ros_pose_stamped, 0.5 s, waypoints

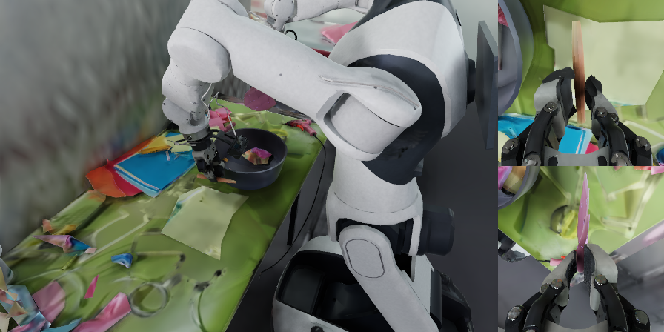R 423 -312 232, 11 21 -97, 73 -67 -7, 8. L 376 155 115, -26 -5 -97, -17 99 0, 11. Camera -15 737 729, 33 -70 -64, -90 -43 0
right_pose: {position: {x: 0.4227, y: -0.3121, z: 0.2316}, orientation: {x: -0.911, y: -0.396, z: -0.091, w: 0.077}}
right_gripper: {position: 0.0081}
left_pose: {position: {x: 0.3756, y: 0.1552, z: 0.1155}, orientation: {x: 0.085, y: -0.988, z: 0.013, w: 0.131}}
left_gripper: {position: 0.0111}

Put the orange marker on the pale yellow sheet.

right_gripper: {position: 0.0000}
left_pose: {position: {x: 0.3788, y: 0.2473, z: 0.1051}, orientation: {x: 0.111, y: -0.985, z: 0.013, w: 0.131}}
left_gripper: {position: 0.0000}
